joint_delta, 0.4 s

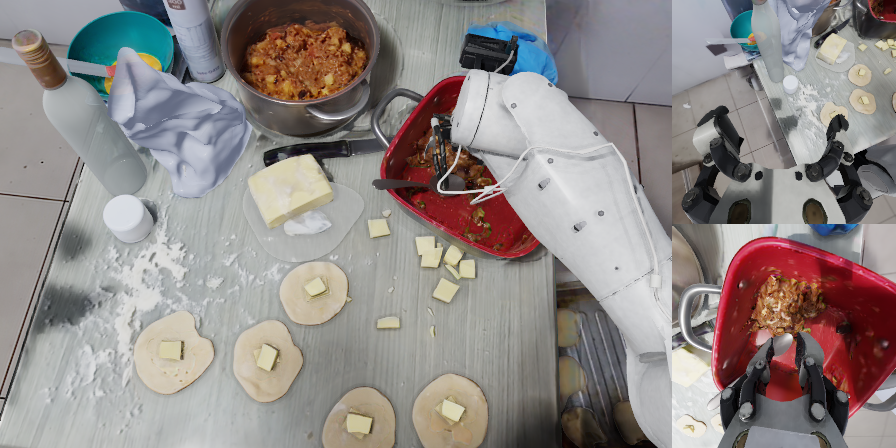R joints 16 -74 -4 -55 3 45 68, 641 -133 103, 44 -3 -90, -10 -99 -2, 30. L joints 113 -29 -162 -118 -8 -18 -80, 355 440 260, 75 -31 -58, -40 -92 -3, 120. Camera 189 8 815, 39 5 -92, 12 -99 0

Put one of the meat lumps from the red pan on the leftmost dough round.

R476471503611501440486499
